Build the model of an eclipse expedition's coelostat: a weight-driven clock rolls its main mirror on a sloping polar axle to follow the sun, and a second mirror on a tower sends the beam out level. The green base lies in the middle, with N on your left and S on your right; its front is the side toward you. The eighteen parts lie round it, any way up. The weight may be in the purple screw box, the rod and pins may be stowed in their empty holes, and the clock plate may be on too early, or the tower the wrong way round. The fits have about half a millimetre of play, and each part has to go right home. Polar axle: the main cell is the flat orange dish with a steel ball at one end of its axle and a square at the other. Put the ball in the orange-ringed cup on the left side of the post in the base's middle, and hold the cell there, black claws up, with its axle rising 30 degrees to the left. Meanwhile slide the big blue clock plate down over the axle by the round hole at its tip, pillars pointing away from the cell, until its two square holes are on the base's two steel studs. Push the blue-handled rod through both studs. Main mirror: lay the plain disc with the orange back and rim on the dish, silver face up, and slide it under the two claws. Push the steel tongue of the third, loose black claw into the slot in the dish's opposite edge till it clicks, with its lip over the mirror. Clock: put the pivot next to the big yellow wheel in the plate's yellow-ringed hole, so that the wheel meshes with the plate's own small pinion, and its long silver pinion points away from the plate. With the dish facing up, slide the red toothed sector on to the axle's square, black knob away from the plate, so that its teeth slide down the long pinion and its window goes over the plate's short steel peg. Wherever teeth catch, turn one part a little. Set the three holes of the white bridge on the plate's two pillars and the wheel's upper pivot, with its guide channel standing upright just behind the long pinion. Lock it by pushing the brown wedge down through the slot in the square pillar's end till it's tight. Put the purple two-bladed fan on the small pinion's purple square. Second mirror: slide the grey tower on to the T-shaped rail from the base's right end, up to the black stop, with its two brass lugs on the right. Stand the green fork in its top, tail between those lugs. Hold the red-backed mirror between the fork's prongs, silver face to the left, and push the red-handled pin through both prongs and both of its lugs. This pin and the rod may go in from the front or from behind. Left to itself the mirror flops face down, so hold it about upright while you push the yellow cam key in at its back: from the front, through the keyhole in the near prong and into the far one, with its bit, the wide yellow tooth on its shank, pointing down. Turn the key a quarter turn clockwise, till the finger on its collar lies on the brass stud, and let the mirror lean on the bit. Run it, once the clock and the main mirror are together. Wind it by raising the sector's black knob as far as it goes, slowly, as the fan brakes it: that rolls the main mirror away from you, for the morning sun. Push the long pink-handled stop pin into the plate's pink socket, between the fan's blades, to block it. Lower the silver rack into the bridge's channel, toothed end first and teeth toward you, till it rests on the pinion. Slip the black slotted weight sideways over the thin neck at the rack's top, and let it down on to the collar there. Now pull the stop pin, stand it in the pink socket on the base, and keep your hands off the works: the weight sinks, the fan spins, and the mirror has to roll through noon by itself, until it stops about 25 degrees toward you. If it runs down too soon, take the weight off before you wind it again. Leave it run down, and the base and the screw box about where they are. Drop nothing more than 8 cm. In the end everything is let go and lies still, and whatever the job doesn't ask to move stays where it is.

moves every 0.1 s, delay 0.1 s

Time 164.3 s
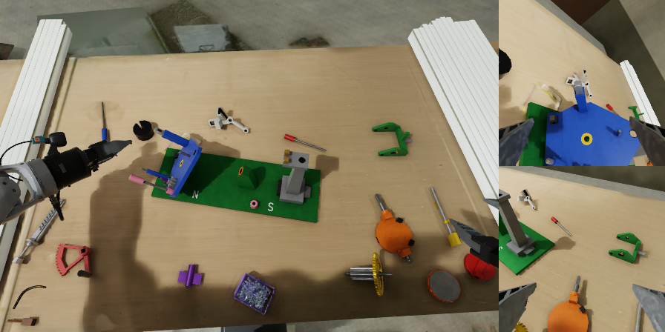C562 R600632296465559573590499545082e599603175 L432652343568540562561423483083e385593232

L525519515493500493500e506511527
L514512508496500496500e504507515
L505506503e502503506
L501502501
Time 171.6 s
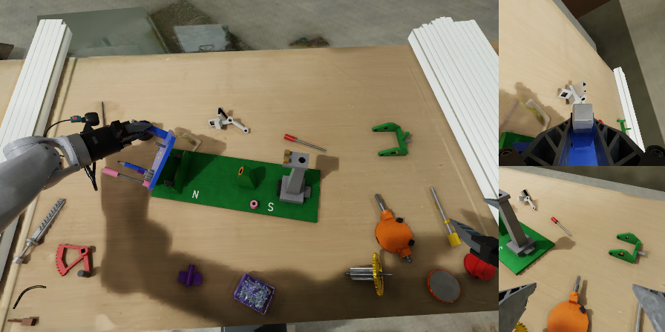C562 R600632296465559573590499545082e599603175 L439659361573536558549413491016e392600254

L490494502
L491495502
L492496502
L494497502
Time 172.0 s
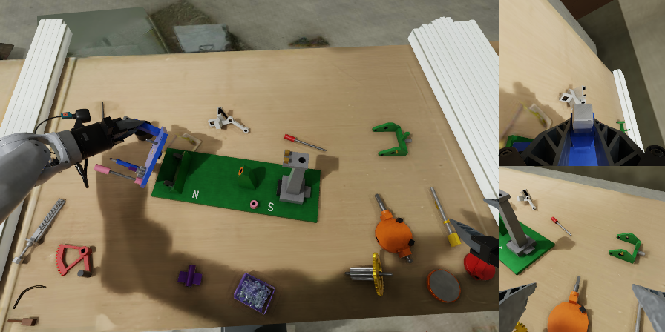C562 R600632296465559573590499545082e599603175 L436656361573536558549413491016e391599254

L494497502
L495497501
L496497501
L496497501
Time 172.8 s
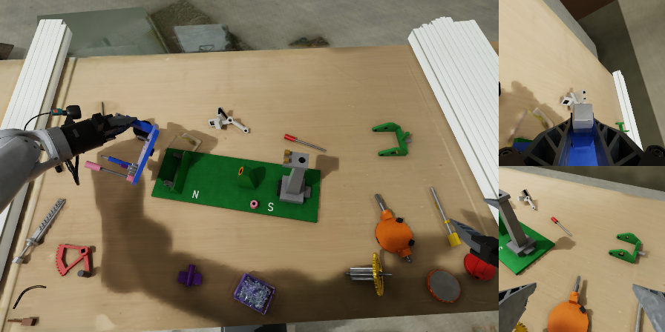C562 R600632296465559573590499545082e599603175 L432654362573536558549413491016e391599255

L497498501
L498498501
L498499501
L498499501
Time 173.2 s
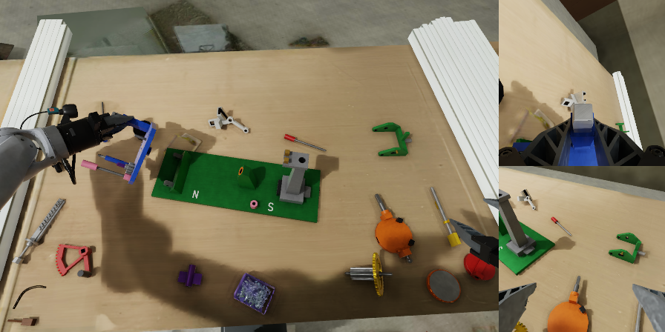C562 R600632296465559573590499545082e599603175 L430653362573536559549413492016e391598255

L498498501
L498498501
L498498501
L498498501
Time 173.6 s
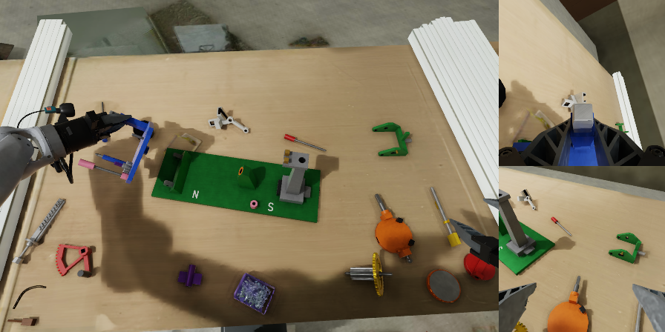C562 R600632296465559573590499545082e599603175 L429653363573536558549413492016e391598255

hold
hold
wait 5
R501500500e500498500
R503500499499501499500e501493499
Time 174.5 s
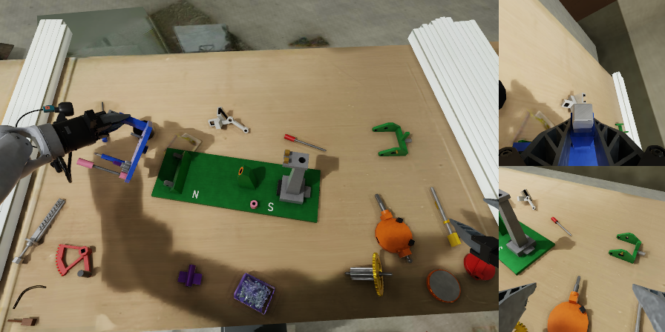C562 R600632296465559573590499545082e599602175 L428652363573536558549413491016e392598255

R507500499497503498500e503486499
R509500498495504497500e504479500
R510500498494504497500e506472501
R511500498493504496500e506465503
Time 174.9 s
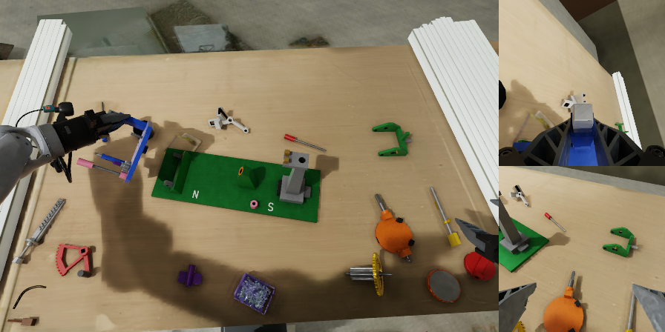C562 R603632296470563572591498540082e600596175 L428652363573536558549413491016e392598255

R512502498491504495500e507460506
R512504499490505494500e508457510
R510505501489505494500e508454514
R507507501488504494500e508453519
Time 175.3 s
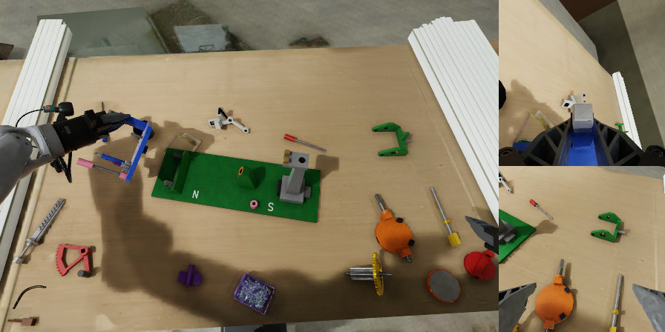C562 R608632296479572567594496533082e603581178 L428652363573536558549413491016e392598255

R504511502487503493500e508453525
R501514503486502494500e508455530
R496518502485502494500e508457535
R495522502485502494500e507461539
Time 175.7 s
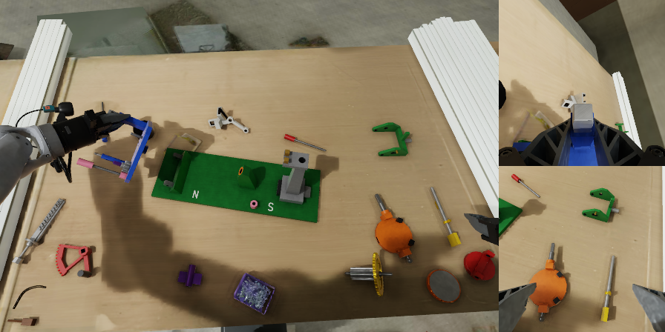C562 R609635298489583555596494529082e606564187 L428652363573536558549413491016e392598255

R491526500485501496500e506466542
R488529498485501497500e506471544
R487532495484501496500e505477546
R485533491484500497500e505482546
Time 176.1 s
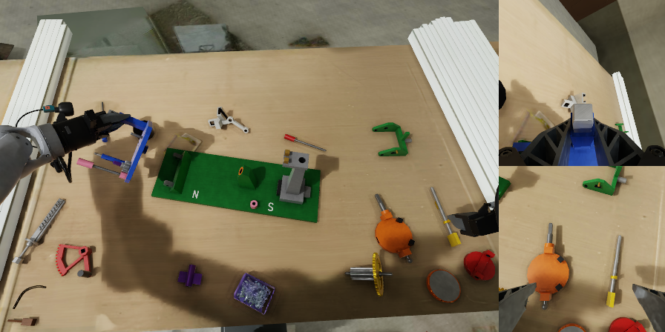C562 R607644298496592538596493526082e608551203 L428652363573536558549413491016e392598255

R482534488484500498500e505488544
R483534486485500498500e504493542
R482532484486499499500e504497539
R484529482487500500500e503500535
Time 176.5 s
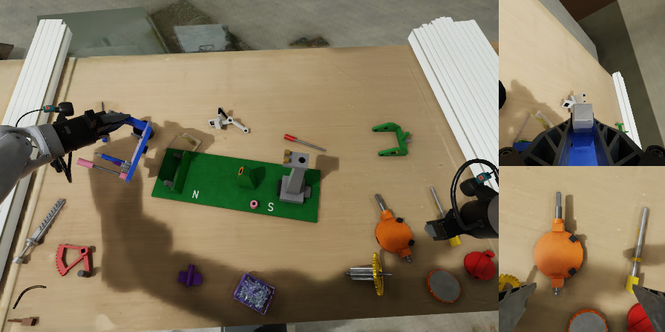C562 R600656295499598519596495526082e610546220 L428652363573536558549413491016e392598255

R485526483488500500500e503502531
R487522484490500500500e503504526
R490518486492500500500e502504521
R493513488494500500500e501503515
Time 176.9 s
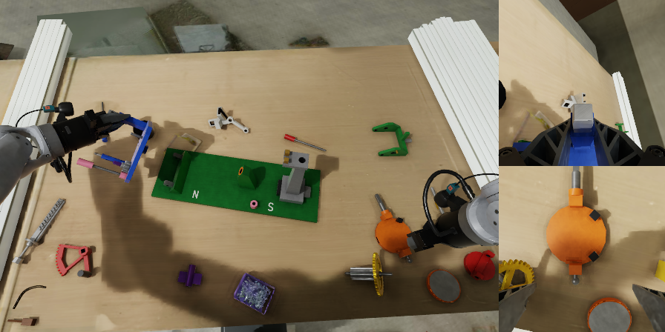C562 R595665289500600505597499526082e611547231 L428652363573536558549413491016e392598255

R495508492496500500500e501503509
R497504496e501502504
R498501499
hold
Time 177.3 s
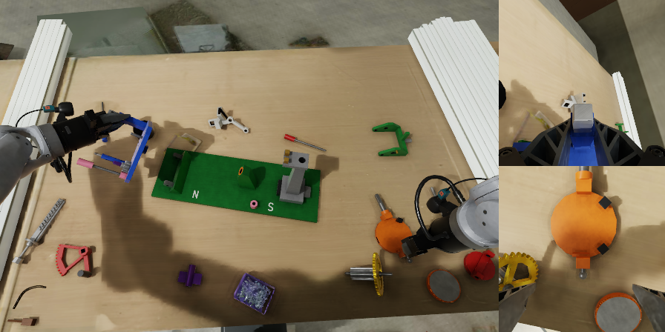C562 R594668286500600500597500526082e611548234 L428652363573536558549413491016e392598255

hold
hold
R500507499499500500485
R500513499500500500485
R500515499500500500475
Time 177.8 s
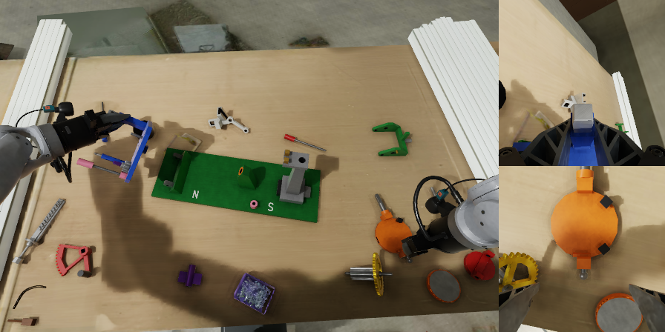C562 R594669286500600500597500526072e612548235 L428652363573536558549413491016e392598255

R500515499499500500482e502505513
R500516500500500500482e501505514
R501516498500500500490
R501516498499500500495
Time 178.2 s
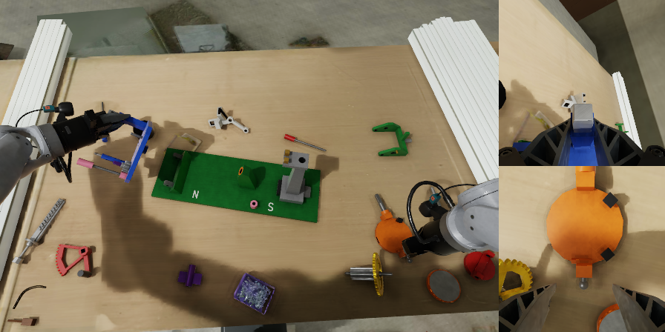C562 R593675286500600500597500526046e613551239 L428652363573536558549413491016e392598255

R500516499
R500515500
R499515500
R500515500
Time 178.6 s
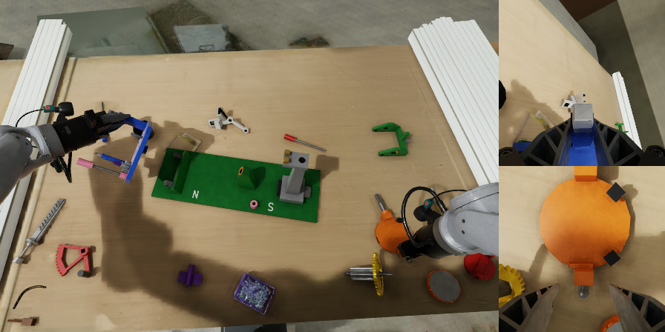C562 R594681286500600499597500526043e616556241 L428652363573536558549413491016e392598255

R499515500
R500509500
R500504500500500501460
R501501501501500500460
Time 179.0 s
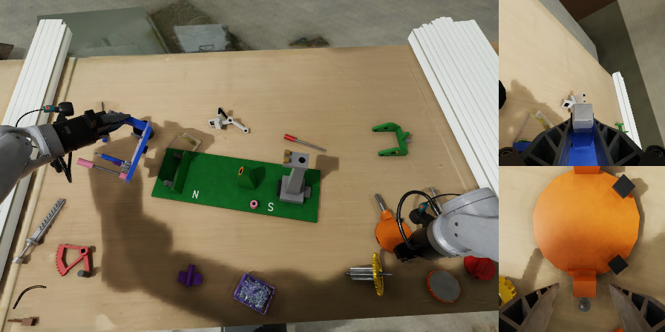C562 R593685286500600499596500526036e618561242 L428652363573536558549413491016e392598255

R501501500500500500472
R500500499500500500483
R500500500500500500483
R500500500500500500483
R500489500
R500478500
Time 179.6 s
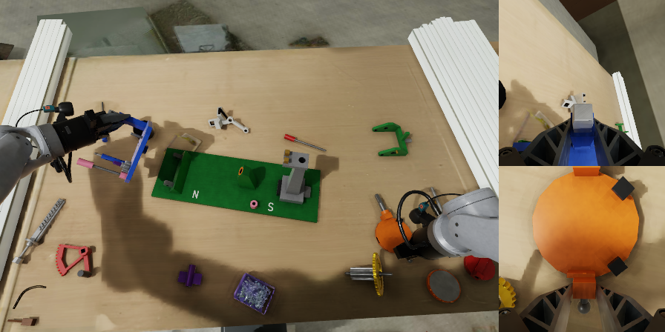C562 R593685286499600500596501526018e617560241 L428652363573536558549413491016e392598255

R502471502
R503470502
R503481502
R503492502e494490500
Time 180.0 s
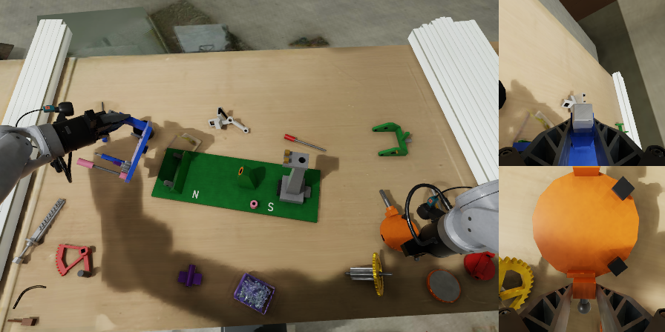C562 R593675286499600499596501526018e613552239 L428652363573536558549413491016e392598255

Re497496502
hold
hold
hold
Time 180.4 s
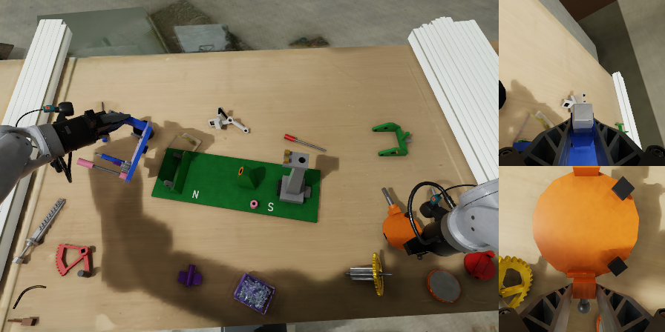C562 R594674286500600500596500526018e612549239 L428652363573536558549413491016e392598255

R501498505e499498501
R503492516503498499490e495495505
R505484533507496498490e490489509
R503474550510493497490e484484514
R498466563512490497490e479481519
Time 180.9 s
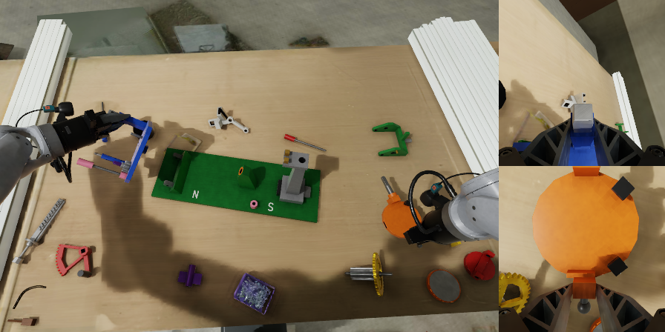C562 R594670295500600506595498530018e609547242 L428652363573536558549413491016e392598255

R486460572513486497490e474479524
R469456576513482498490e469480529
R447454576512478501490e464481533
R426456571511475503490e460485535
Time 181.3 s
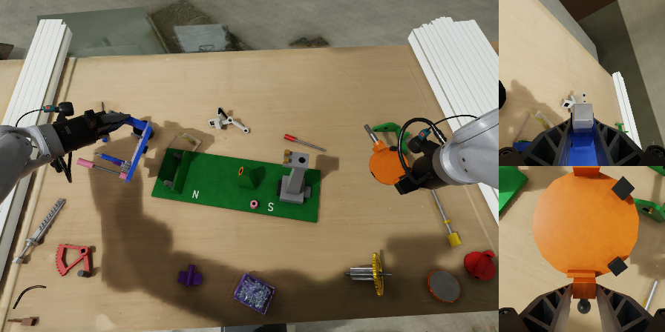C562 R584653323497597523587491549018e599539251 L428652363573536558549413491016e392598255

R406461559509472504490e458489536
R389468543507469506490e457494536
R379474525504468507490e456498535
R378480507501469508490e457502532
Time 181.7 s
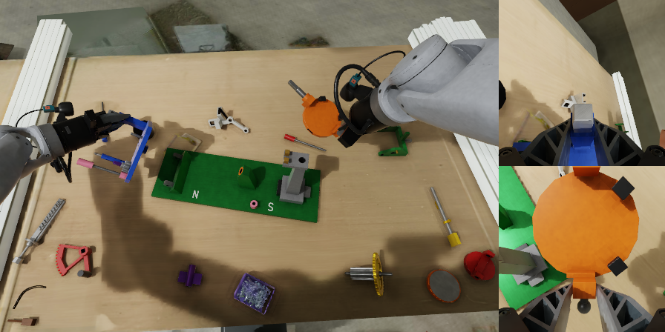C562 R544638344478593530562490578018e583535265 L428652363573536558549413491016e392598255

R383484492499471509490e461506528
R396488481498474509490e466507524
R414491476498478508490e471508518
R438493478498484506490e478506513
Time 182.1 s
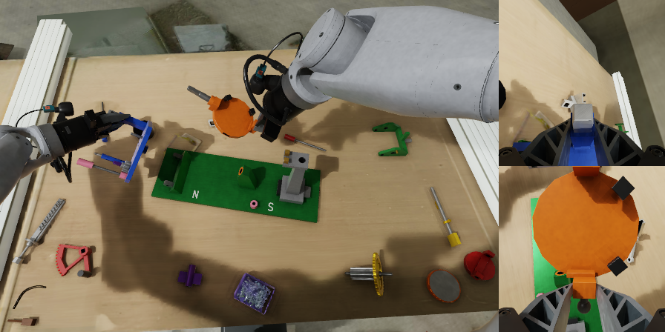C562 R500631340456589515529498596018e569537275 L428652363573536558549413491016e392598255

R464496486499491504490e487504508
R485498496500496502490e495502503
R496499500
R499499502
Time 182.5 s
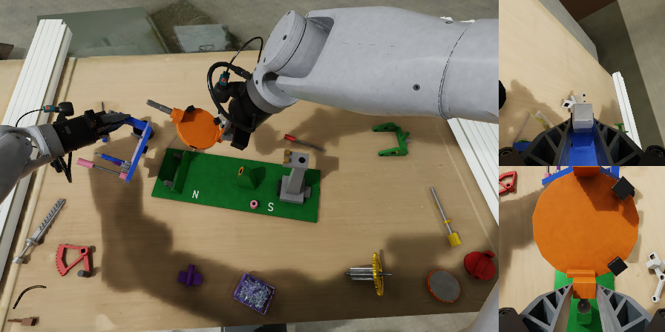C562 R486630335451587508517500599018e564539278 L428652363573536558549413491016e392598255

hold
hold
hold
hold
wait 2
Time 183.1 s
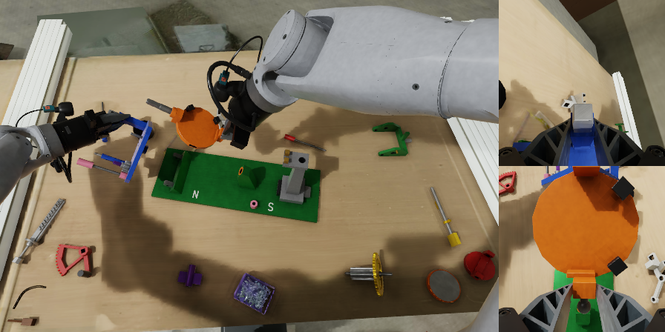C562 R486630336451587508517500599018e563540280 L428652363573536558549413491016e392598255

R500522503e494507508
R500571505e480526526
R503612499e470544538
R505601489497501497490e472542532
R503552488497500498490e485522515
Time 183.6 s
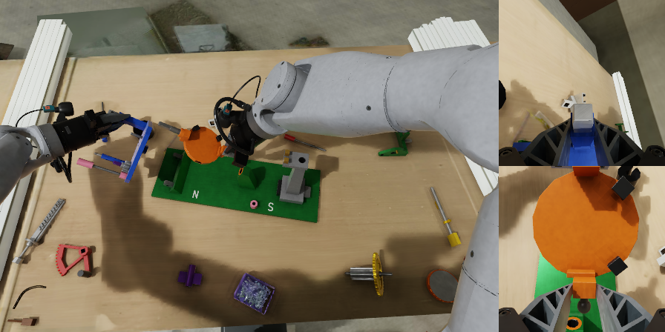C562 R486657338450586510517498599018e557548287 L428652363573536558549413491016e392598255

R501514496
hold
hold
hold
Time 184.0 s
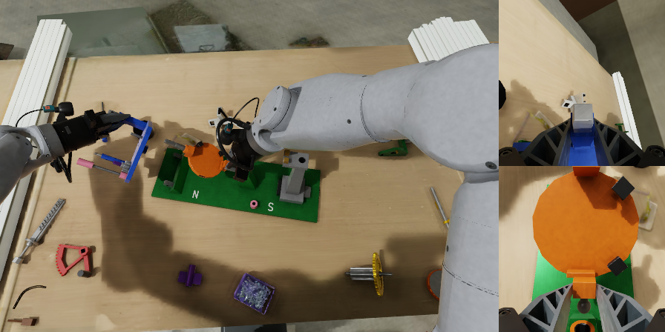C562 R486665336450586508517500599018e554553291 L428652363573536558549413491016e392598255

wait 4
R501500499
R502501499
R503501499
R504501499500501499490
R504501499
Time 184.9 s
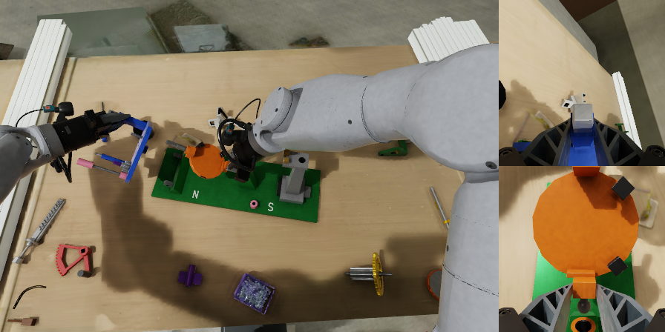C562 R487665335451587508517500599018e554553291 L428652363573536558549413491016e392598255

R504501499
R504501500
R503500500
R502499501
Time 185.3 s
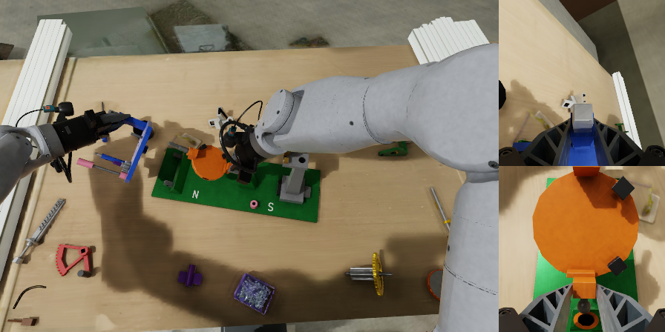C562 R488666335451587508517500598018e555553290 L428652363573536558549413491016e392598255

hold
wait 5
R501501500
R502501500
R503502499
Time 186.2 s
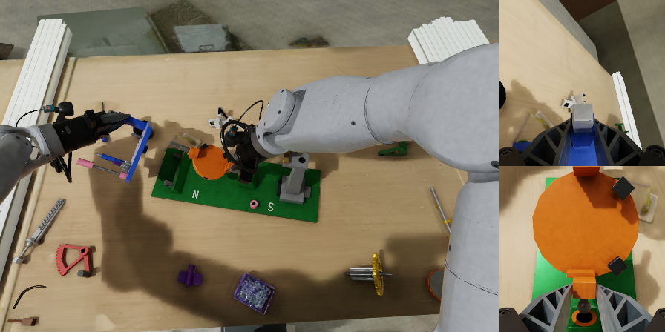C562 R489666335451587509518500598018e555553290 L428652363573536558549413491016e392598255

R503502499
R503502499
R503502500
R503502499
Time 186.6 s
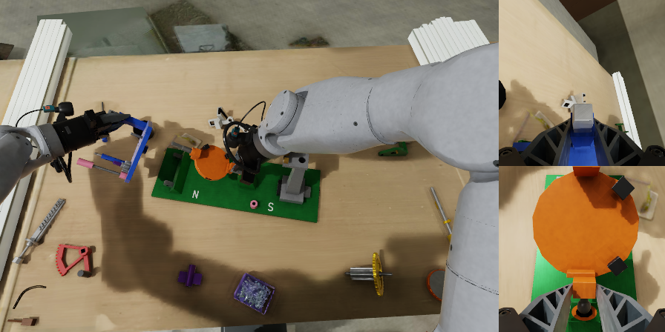C562 R490666335451587509518500598018e556553290 L428652363573536558549413491016e392598255

R503502499
R502502499
R502502499
R503503499
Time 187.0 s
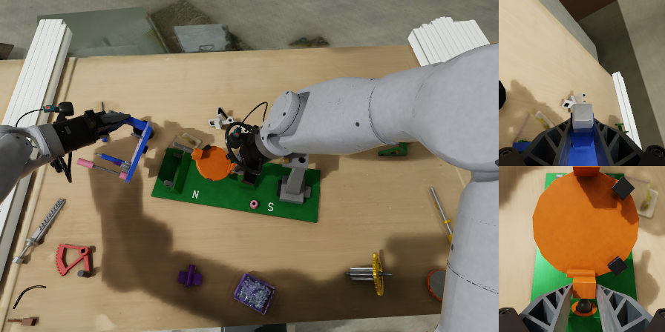C562 R490667335451587509517500598018e556553290 L428652363573536558549413491016e392598255

R504503499
R505504499
R506505499
R507505499
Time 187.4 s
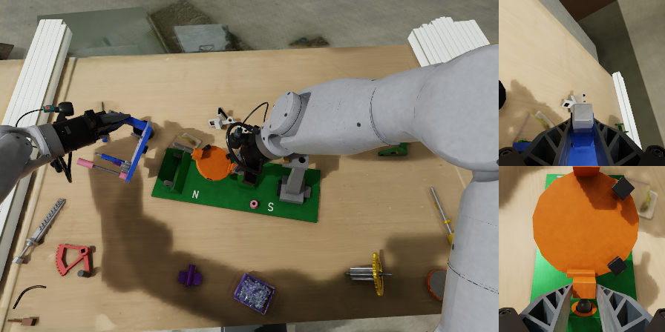C562 R490667335450586509517500599018e556553290 L428652363573536558549413491016e392598255

R506504499
R500500500500500500490
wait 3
R502501500
R503502499
R504503499499500499490
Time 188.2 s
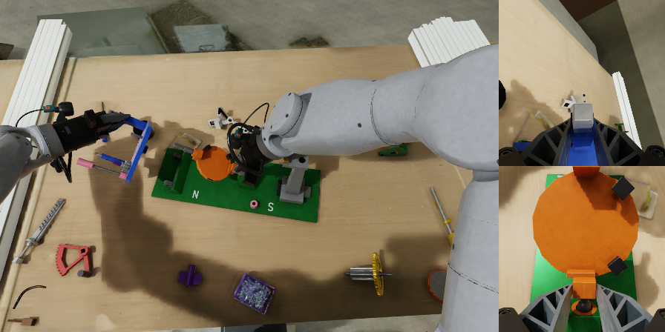C562 R491667335450586509517499599018e557553291 L428652363573536558549413491016e392598255

R505504499
R506504499499501498490
R507505499499501497490
R506505498
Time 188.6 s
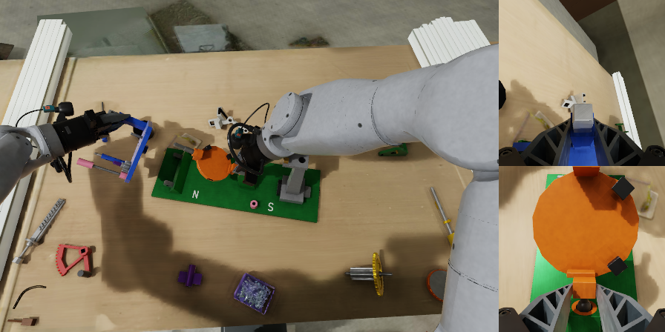C562 R491667335450586509517500599018e557553291 L428652363573536558549413491016e392598255

R505503499
R502501499
R502501499
R501501499
R501501499
R502501499
R502501499
R502501499 L513508498e500501500
R501501499 L537522494e500504500
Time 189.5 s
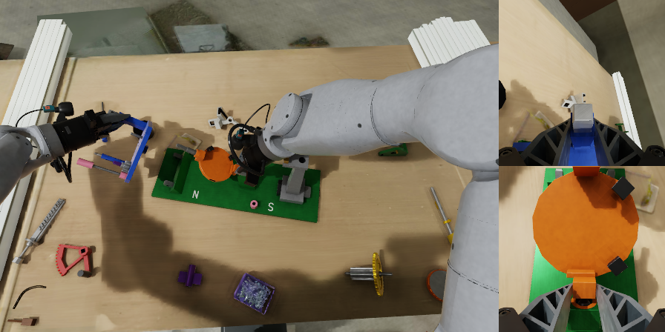C562 R492668334452587509518500598018e557553291 L429652363573535559549413491016e392598255

R501501499 L545527490e501505500
R502501499 L527517490498502500490e501504500
R502501499 L507505496
R502501499
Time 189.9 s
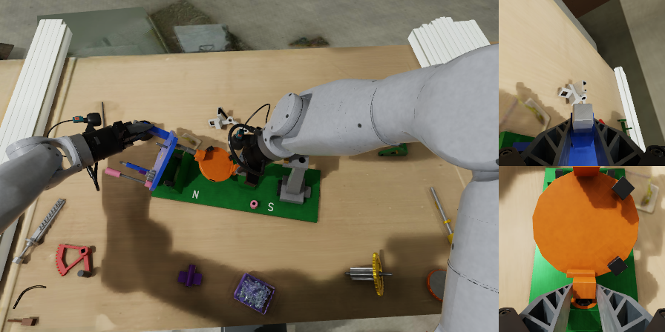C562 R492668334452587509518500598018e557553291 L441659361573536558549414491016e392599255

R501501499
R501501499
R502501499
R502501499
R501501499
R501501499
R501502499
R501502500
R501502500
R501502500
R501502500
R501502500
R501502500
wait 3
L501500500
L503501500
L503502500
